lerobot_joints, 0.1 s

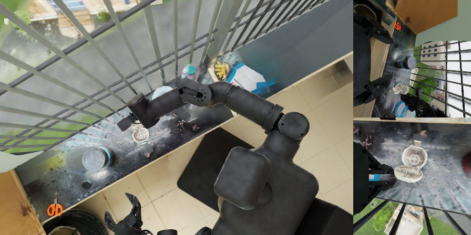R joints 100 -179 -72 -53 -56 61 29, 490 -32 14, 0 0 -100, 94 -35 0, 17. L joints 20 9 30 -153 -15 68 -56, 375 349 230, 79 -19 -59, -26 -97 -4, 103. Camera 286 9 1407, 5 -8 -100, -85 -53 0
{"right_j1.pos": 100.5, "right_j2.pos": -179.3, "right_j3.pos": -72.1, "right_j4.pos": -52.9, "right_j5.pos": -56.3, "right_j6.pos": 61.3, "right_j7.pos": 28.9, "right_grip.pos": 16, "left_j1.pos": 19.6, "left_j2.pos": 8.7, "left_j3.pos": 29.8, "left_j4.pos": -152.8, "left_j5.pos": -15.5, "left_j6.pos": 68.1, "left_j7.pos": -56.3, "left_grip.pos": 100}

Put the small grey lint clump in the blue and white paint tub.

{"right_j1.pos": 100.5, "right_j2.pos": -179.3, "right_j3.pos": -72.2, "right_j4.pos": -52.8, "right_j5.pos": -56.3, "right_j6.pos": 61.3, "right_j7.pos": 28.9, "right_grip.pos": 0, "left_j1.pos": 19.6, "left_j2.pos": 8.7, "left_j3.pos": 29.8, "left_j4.pos": -152.8, "left_j5.pos": -15.5, "left_j6.pos": 68.1, "left_j7.pos": -56.3, "left_grip.pos": 100}
